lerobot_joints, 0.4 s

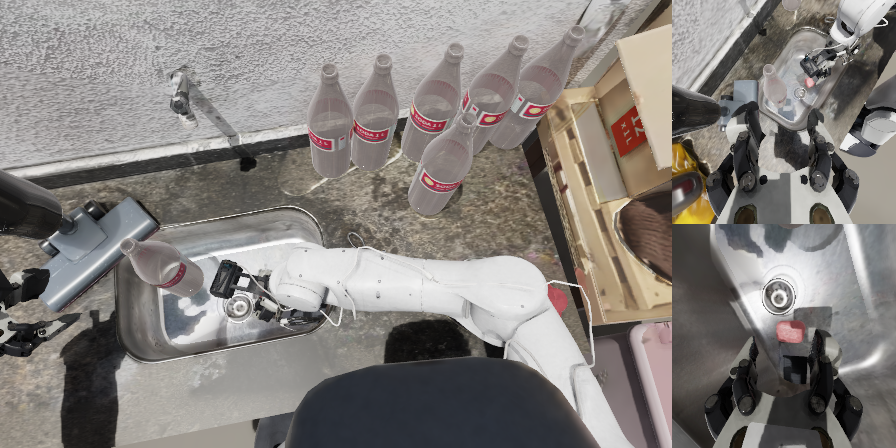R joints -18 -89 -8 -73 -13 6 51, 342 172 77, 2 45 -89, 92 -35 -16, 73. L joints 120 -30 -151 -108 -20 -54 -83, 323 417 392, 47 -60 -64, -79 -62 0, 62. Camera 190 30 1053, 30 -3 -95, -10 -99 0
{"right_j1.pos": -17.9, "right_j2.pos": -88.7, "right_j3.pos": -8.0, "right_j4.pos": -73.1, "right_j5.pos": -13.1, "right_j6.pos": 6.2, "right_j7.pos": 51.3, "right_grip.pos": 61, "left_j1.pos": 119.7, "left_j2.pos": -30.1, "left_j3.pos": -151.3, "left_j4.pos": -108.0, "left_j5.pos": -20.1, "left_j6.pos": -53.7, "left_j7.pos": -82.8, "left_grip.pos": 52}

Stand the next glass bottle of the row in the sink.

{"right_j1.pos": -15.5, "right_j2.pos": -87.3, "right_j3.pos": -6.5, "right_j4.pos": -76.5, "right_j5.pos": -11.8, "right_j6.pos": 7.4, "right_j7.pos": 53.8, "right_grip.pos": 53, "left_j1.pos": 119.7, "left_j2.pos": -30.1, "left_j3.pos": -151.3, "left_j4.pos": -108.0, "left_j5.pos": -20.1, "left_j6.pos": -53.7, "left_j7.pos": -82.8, "left_grip.pos": 53}
